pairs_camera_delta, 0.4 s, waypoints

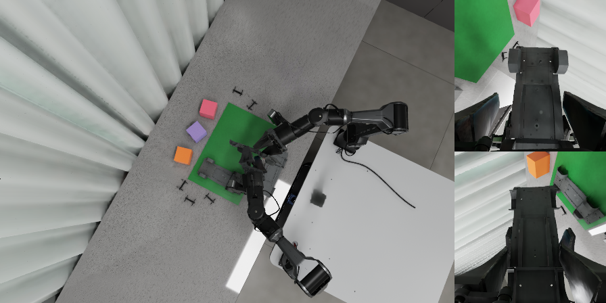R 116 -3 1131, -83 50 23, 44 36 82, 67. L 88 9 1151, -6 -89 44, -46 -37 -81, 86. Camera 1327, 1 -15 -99

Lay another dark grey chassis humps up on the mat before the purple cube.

R: position x=+0 y=+0 z=+0 grip=-11 | L: position x=-2 y=-3 z=-8 rotation rx=+0.9 ry=-1.1 rz=-0.2 grip=+1
